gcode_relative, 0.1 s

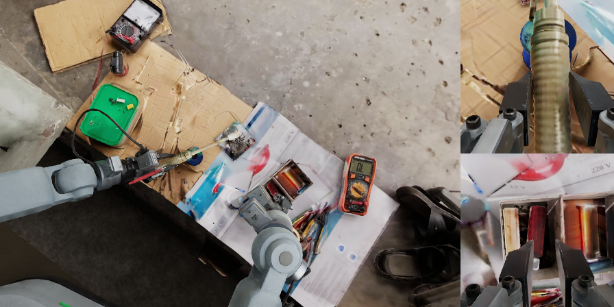R 482 -286 163, 43 9 -90, 82 -45 35, 18. L 475 14 50, 55 -55 -63, -71 -70 -1, 28. Camera 361 -217 1198, 17 8 -98, 41 -91 0

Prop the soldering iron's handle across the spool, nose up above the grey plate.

T1 G91 G1 X0.0 Y0.0 Z0.0 A0.0 B0.0 C0.0 S17.7
T2 G91 G1 X-0.4 Y0.2 Z-1.5 A0.0 B0.0 C0.0 S20.3
